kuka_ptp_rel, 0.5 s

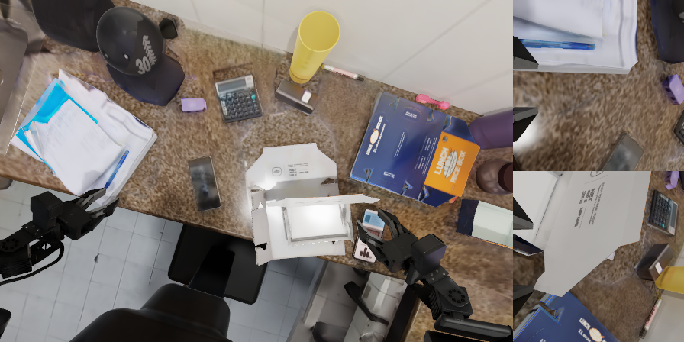R joints 66 -58 -50 -132 -42 34 35, 310 -370 148, 48 47 -74, 69 -72 0, 56. L joints 10 115 -81 -145 57 -26 33, 150 325 97, 55 -20 -81, -32 -95 2, 39. Camera 337 -51 724, 1 0 -100, 29 -96 0

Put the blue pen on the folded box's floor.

R: PTP_REL {A1 -0.64, A2 -1.64, A3 0.19, A4 3.40, A5 -0.06, A6 -2.57, A7 3.19}
R: GRIP(55.3)
L: PTP_REL {A1 -0.08, A2 1.23, A3 -2.68, A4 3.68, A5 1.72, A6 -5.41, A7 -2.58}
L: GRIP(40.0)
